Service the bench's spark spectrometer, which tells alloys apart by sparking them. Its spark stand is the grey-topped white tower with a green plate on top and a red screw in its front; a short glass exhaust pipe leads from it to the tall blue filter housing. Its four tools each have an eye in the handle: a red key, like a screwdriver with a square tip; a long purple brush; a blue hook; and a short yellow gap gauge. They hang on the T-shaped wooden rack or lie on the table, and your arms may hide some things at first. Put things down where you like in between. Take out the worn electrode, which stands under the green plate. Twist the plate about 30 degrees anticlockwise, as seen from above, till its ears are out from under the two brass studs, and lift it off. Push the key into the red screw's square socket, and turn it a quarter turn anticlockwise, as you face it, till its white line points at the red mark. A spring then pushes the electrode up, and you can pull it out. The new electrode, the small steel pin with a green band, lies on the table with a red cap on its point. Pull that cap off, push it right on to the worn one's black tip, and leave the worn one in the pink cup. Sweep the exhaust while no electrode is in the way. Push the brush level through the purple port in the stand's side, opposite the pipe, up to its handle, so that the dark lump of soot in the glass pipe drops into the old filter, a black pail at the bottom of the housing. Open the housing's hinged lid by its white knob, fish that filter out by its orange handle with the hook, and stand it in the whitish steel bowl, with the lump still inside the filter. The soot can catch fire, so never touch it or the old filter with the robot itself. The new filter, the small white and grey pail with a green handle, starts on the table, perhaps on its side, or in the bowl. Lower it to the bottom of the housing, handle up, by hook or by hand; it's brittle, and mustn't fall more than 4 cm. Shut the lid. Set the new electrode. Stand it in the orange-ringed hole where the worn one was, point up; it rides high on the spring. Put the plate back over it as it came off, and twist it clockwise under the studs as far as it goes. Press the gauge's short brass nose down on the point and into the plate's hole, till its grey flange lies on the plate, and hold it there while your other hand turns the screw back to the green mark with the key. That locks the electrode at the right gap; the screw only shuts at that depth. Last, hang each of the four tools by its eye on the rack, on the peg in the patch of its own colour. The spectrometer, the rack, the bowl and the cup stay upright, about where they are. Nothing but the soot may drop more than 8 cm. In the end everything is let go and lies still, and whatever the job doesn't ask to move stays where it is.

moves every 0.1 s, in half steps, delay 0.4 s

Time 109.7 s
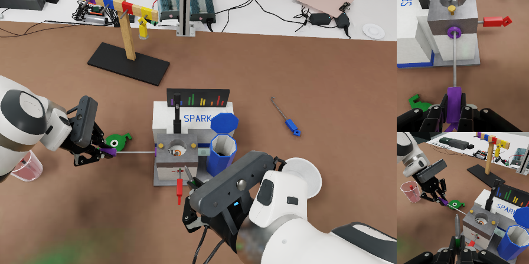C561 R500633294456567560580500560010e629560205 L446687333560580501499502400021e376552265

L537516512
L539516513
L539514513
L539514513496498502490
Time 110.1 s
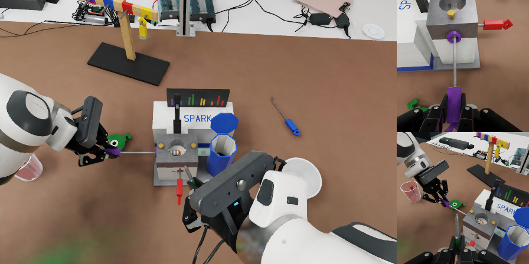C561 R500633294456567560580500560010e629560205 L449687333560580501499502400021e376552266

L540514511
L540516511
L538516510
L538516510
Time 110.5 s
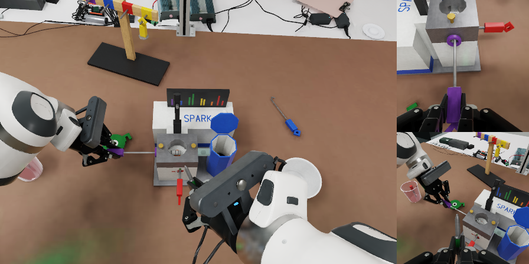C561 R500633294456567560580500560010e629560205 L451687333560580501499502400021e376553267

L540516511496500502490
L537516512
L539516513
L539516513495498501490
